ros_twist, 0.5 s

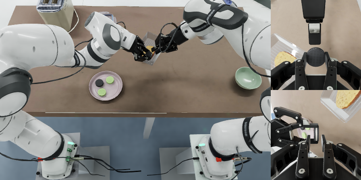R 416 -92 180, -6 71 -71, 5 -70 -71, 28. L 411 -56 150, 5 -70 -71, -100 -7 0, 43. Camera -167 9 911, 45 0 -89, 1 -100 1

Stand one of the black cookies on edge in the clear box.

right_twist: {linear: {x: -0.003, y: 0.034, z: -0.036}, angular: {x: 0.00, y: 0.00, z: 0.00}}
right_gripper: {position: 0.028}
left_twist: {linear: {x: 0.000, y: 0.000, z: 0.000}, angular: {x: 0.00, y: 0.00, z: 0.00}}
left_gripper: {position: 0.043}
